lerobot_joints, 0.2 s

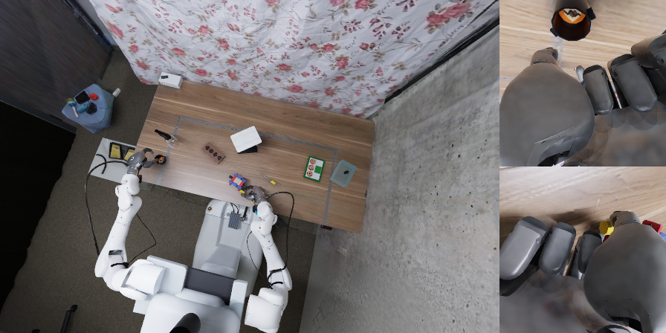R joints -61 -21 -27 -128 -36 -67 48, 396 -18 31, -23 76 -61, -66 34 67, 13, tips -24 -158 231, -23 -179 231, 0 -139 141, 17 -145 132, 34 -150 121. L joints 86 45 -25 -119 27 36 -27, 463 524 114, 26 -23 -94, 59 81 -3, 37, tips -43 145 235, -42 192 234, -8 139 139, 10 147 132, 30 150 125. Camera 310 -83 1305, 19 5 -98, 25 -97 0
{"right_j1.pos": -60.7, "right_j2.pos": -20.9, "right_j3.pos": -27.0, "right_j4.pos": -127.6, "right_j5.pos": -35.8, "right_j6.pos": -66.8, "right_j7.pos": 48.3, "right_grip.pos": 14, "right_thumb_x.pos": -23.9, "right_thumb_y.pos": -158.4, "right_thumb_z.pos": 231.2, "right_index_x.pos": -22.5, "right_index_y.pos": -178.9, "right_index_z.pos": 230.6, "right_middle_x.pos": -0.3, "right_middle_y.pos": -139.0, "right_middle_z.pos": 141.4, "right_ring_x.pos": 17.4, "right_ring_y.pos": -144.6, "right_ring_z.pos": 131.6, "right_little_x.pos": 34.0, "right_little_y.pos": -149.8, "right_little_z.pos": 121.2, "left_j1.pos": 86.1, "left_j2.pos": 45.2, "left_j3.pos": -24.6, "left_j4.pos": -119.1, "left_j5.pos": 27.3, "left_j6.pos": 36.3, "left_j7.pos": -27.2, "left_grip.pos": 38, "left_thumb_x.pos": -43.0, "left_thumb_y.pos": 145.5, "left_thumb_z.pos": 234.9, "left_index_x.pos": -42.3, "left_index_y.pos": 192.2, "left_index_z.pos": 234.3, "left_middle_x.pos": -8.4, "left_middle_y.pos": 139.1, "left_middle_z.pos": 139.3, "left_ring_x.pos": 9.9, "left_ring_y.pos": 146.7, "left_ring_z.pos": 132.5, "left_little_x.pos": 30.1, "left_little_y.pos": 149.7, "left_little_z.pos": 124.9}

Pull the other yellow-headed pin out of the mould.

{"right_j1.pos": -60.8, "right_j2.pos": -21.0, "right_j3.pos": -26.9, "right_j4.pos": -127.5, "right_j5.pos": -35.7, "right_j6.pos": -66.6, "right_j7.pos": 48.3, "right_grip.pos": 0, "right_thumb_x.pos": -23.9, "right_thumb_y.pos": -158.4, "right_thumb_z.pos": 231.2, "right_index_x.pos": -22.5, "right_index_y.pos": -178.9, "right_index_z.pos": 230.6, "right_middle_x.pos": -0.3, "right_middle_y.pos": -139.0, "right_middle_z.pos": 141.4, "right_ring_x.pos": 17.4, "right_ring_y.pos": -144.6, "right_ring_z.pos": 131.6, "right_little_x.pos": 34.0, "right_little_y.pos": -149.8, "right_little_z.pos": 121.2, "left_j1.pos": 86.1, "left_j2.pos": 45.2, "left_j3.pos": -24.6, "left_j4.pos": -119.1, "left_j5.pos": 27.3, "left_j6.pos": 36.3, "left_j7.pos": -27.2, "left_grip.pos": 40, "left_thumb_x.pos": -42.9, "left_thumb_y.pos": 145.7, "left_thumb_z.pos": 234.8, "left_index_x.pos": -42.0, "left_index_y.pos": 191.4, "left_index_z.pos": 234.2, "left_middle_x.pos": -8.4, "left_middle_y.pos": 139.1, "left_middle_z.pos": 139.4, "left_ring_x.pos": 9.9, "left_ring_y.pos": 146.7, "left_ring_z.pos": 132.5, "left_little_x.pos": 30.1, "left_little_y.pos": 149.7, "left_little_z.pos": 124.9}
